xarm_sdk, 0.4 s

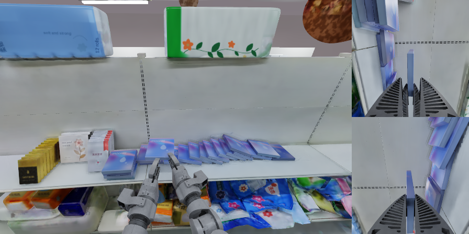R 432 42 145, 94 35 -4, -3 -1 -100, 19. L 375 100 148, 99 -14 -3, 3 0 100, 45. Base. Camera -109 25 649, 89 -2 -46, -2 -100 0
right.set_servo_cartesian([431.6, 42.1, 145.3, -92.0, -0.1, -69.5])
right.set_gripper_position(131)
left.set_servo_cartesian([374.9, 100.3, 148.4, 91.8, 0.0, 81.7])
left.set_gripper_position(316)
base.move(0.0, 0.0, 0.0)

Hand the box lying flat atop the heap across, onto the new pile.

right.set_servo_cartesian([430.6, 40.5, 143.2, -92.1, -0.1, -69.8])
right.set_gripper_position(0)
left.set_servo_cartesian([375.6, 101.3, 148.2, 91.8, 0.0, 81.9])
left.set_gripper_position(326)
